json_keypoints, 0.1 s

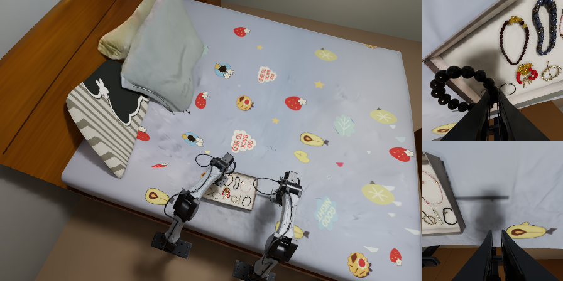R 373 -242 139, -2 1 -100, -1 -100 -1, 16. L 386 93 93, -6 2 -100, -40 -92 1, 14. Camera 42 16 1375, 41 13 -90, 31 -95 0
{"right": {"points": [375.4, -243.5, 259.2, 373.7, -224.0, 139.4, 373.3, -260.4, 139.0]}, "left": {"points": [392.7, 91.4, 212.7, 378.7, 77.7, 93.0, 392.5, 109.1, 92.7]}}

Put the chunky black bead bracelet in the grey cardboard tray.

{"right": {"points": [375.4, -243.5, 259.0, 373.6, -224.2, 139.2, 373.1, -260.1, 138.8]}, "left": {"points": [399.8, 82.4, 218.9, 388.3, 70.1, 99.2, 400.6, 95.9, 98.8]}}
